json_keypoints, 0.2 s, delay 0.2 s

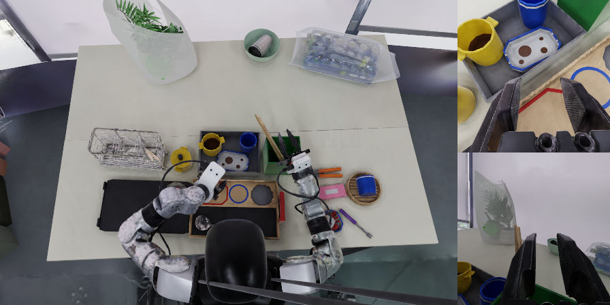R 389 -155 185, 88 35 32, 33 -94 13, 20. L 298 35 87, 58 -43 -69, -63 -77 -5, 40. Camera -26 20 1103, 37 -1 -93, -3 -100 0
{"right": {"points": [283.8, -196.4, 146.7, 382.9, -135.9, 182.8, 395.8, -173.1, 187.9]}, "left": {"points": [228.0, 86.7, 170.1, 278.9, 12.0, 85.6, 316.9, 58.7, 88.7]}}

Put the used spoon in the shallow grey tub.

{"right": {"points": [283.7, -196.3, 146.8, 382.8, -135.7, 182.9, 395.8, -173.2, 187.9]}, "left": {"points": [211.1, 99.5, 184.9, 239.1, 17.7, 96.4, 289.9, 49.8, 103.4]}}
